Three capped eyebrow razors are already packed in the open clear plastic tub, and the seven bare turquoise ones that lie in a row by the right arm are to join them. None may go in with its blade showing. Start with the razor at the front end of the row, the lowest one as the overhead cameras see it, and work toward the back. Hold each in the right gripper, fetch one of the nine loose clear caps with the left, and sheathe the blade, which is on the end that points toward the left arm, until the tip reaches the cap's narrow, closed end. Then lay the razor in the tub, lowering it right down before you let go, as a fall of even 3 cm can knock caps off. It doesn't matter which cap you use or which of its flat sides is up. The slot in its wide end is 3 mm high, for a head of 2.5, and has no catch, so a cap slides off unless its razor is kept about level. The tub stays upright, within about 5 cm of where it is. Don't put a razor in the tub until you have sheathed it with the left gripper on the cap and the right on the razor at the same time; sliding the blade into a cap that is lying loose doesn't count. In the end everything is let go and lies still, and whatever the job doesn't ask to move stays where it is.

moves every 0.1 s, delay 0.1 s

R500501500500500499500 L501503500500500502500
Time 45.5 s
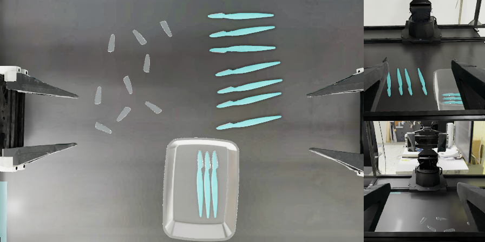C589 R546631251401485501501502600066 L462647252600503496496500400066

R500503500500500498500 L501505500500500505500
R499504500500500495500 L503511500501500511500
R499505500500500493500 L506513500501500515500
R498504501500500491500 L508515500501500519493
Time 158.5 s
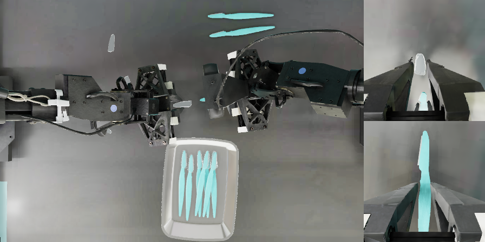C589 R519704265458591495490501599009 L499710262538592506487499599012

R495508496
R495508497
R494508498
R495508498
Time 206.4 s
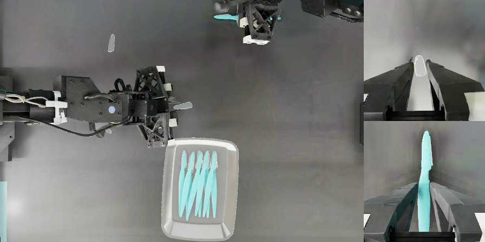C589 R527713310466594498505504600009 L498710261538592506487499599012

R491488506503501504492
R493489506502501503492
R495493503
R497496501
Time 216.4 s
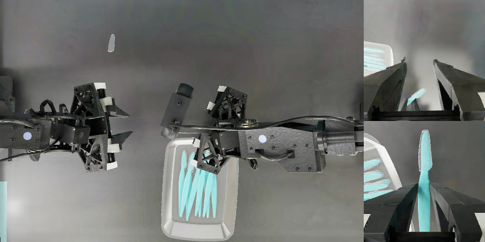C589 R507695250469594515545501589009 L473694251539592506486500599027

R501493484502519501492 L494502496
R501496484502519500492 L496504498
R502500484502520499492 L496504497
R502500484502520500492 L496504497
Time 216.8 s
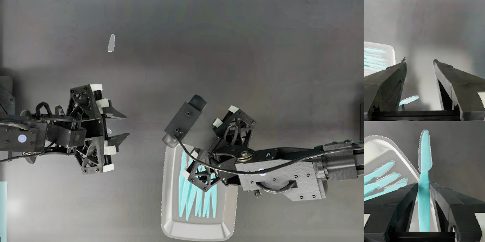C589 R508693244473593523567501574009 L472694251539592506486500599027

R503501485502520500492 L496504498
R503501485502520500492 L497503498
R502500485502519499492 L498502499
R503500484502519499492
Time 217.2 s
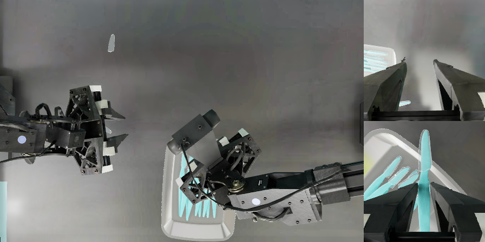C589 R509693239479593530584501554009 L471695251538592505487500599027

R503500485502520499492
R503501485502520499492
R503502485502520500492
R503505484501521500492
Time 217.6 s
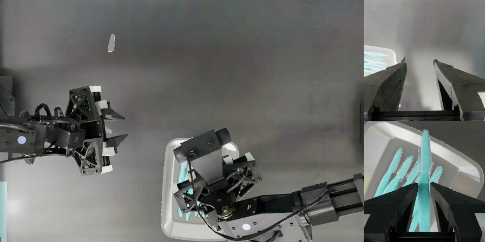C589 R511693233488593536596501529009 L471695250538592505487500599027

R503508484501521499492
R503515485501519499492
R503521486501518499492
R503525490501512499492
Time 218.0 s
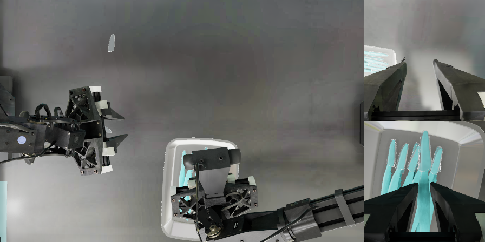C589 R512698227498593537600501503009 L471695250538592505487500599027

R502525495501507499492
R501517498501503499492
R501515501
R501514501
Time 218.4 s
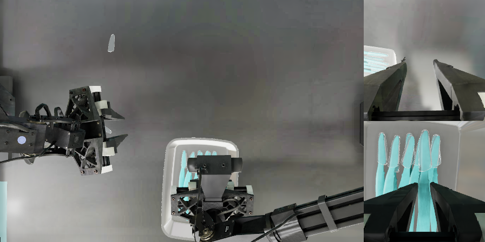C589 R512705226501593538600500497009 L471695250538592506487500599027

R502513501
R503513502
R504513503
R505512504
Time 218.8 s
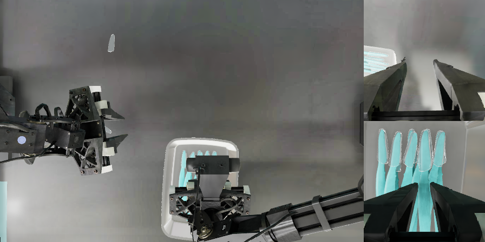C589 R511708225500593537600501497009 L471695250538592506487500599027

R506510504
R506510505
R506511505
R505510505
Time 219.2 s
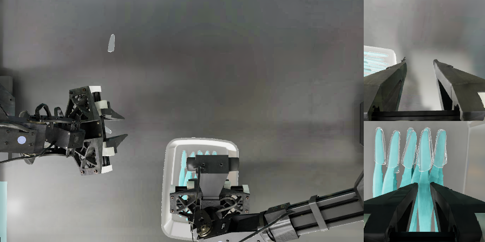C589 R511711225500593537600501497009 L471695250538592506487500599027

R505507504502499499514
R505504504503499499510
R506503504503499498507
R506503504502499498500
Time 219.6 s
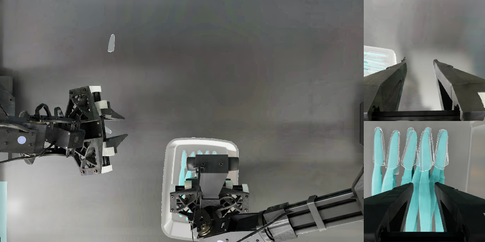C589 R511712225499593537600502497018 L471695250538592506487500599027

R505503504
R504502503
R502501502
hold
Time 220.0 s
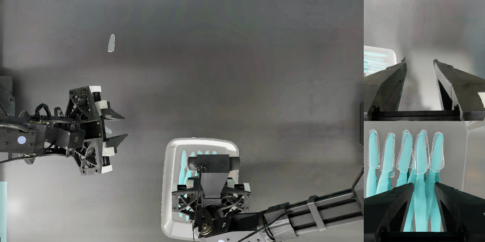C589 R512712226500592538600501497018 L471695250538592506487500599027

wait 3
R500495500
R500491500
R500478500
R499465499
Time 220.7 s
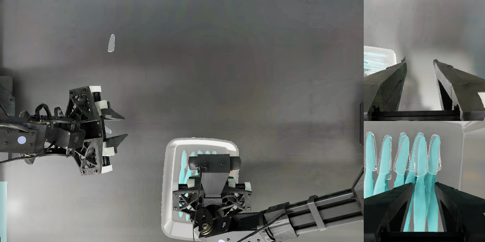C589 R514712227503592540600498497018 L471695250538592506487500599027

R496448496
R494437494498501503500
R494436480498500503500
R495438469498500503500
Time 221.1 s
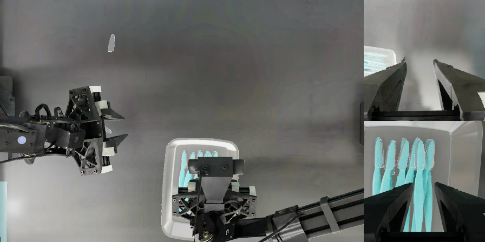C589 R513696225504592540600498496018 L471695250538592506487500599027

R496443457499499503500
R497446452498499503500
R497452452
R497457454
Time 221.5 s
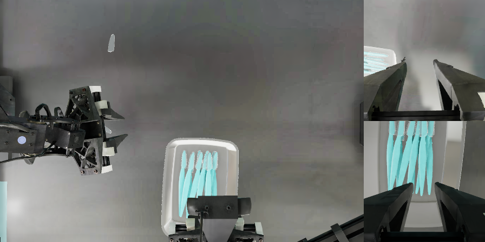C589 R513678210502592540600499498018 L471695250538592506487500599027

R498463460
R498468465
R498477476
R498483484
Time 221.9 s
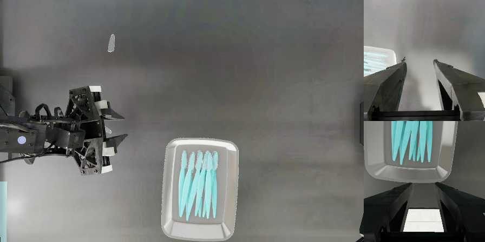C589 R513668197502592540600499498018 L471695250538592506487500599027

R497490492
R497493497
R497495499
R497496500
